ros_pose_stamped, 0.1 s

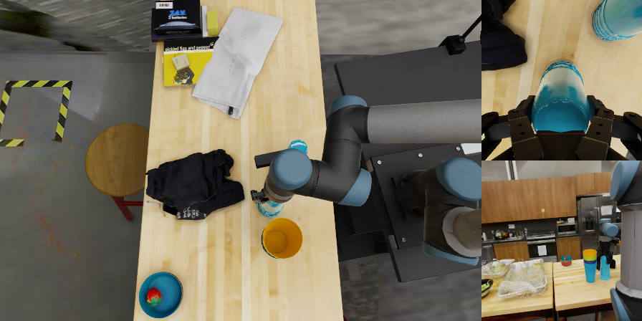R 470 -51 144, 1 0 -100, -100 -4 -1, 57. Camera 591 101 1026, -5 -29 -96, -98 18 0
pose: {position: {x: 0.4701, y: -0.0507, z: 0.1439}, orientation: {x: -0.720, y: 0.693, z: -0.004, w: 0.002}}
gripper: {position: 0.0567}

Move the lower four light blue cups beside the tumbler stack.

pose: {position: {x: 0.4696, y: -0.0504, z: 0.1409}, orientation: {x: -0.720, y: 0.693, z: -0.001, w: 0.001}}
gripper: {position: 0.0845}
